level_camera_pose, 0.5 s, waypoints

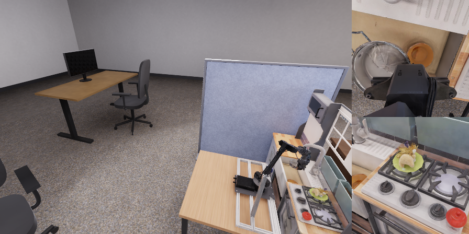R 929 945 998, 1 100 1, -13 1 -99, 8. Camera 997, 0 46 89, 100 0 0
R732736499501600501487501401008

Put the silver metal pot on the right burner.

R726721479501600500485501401000
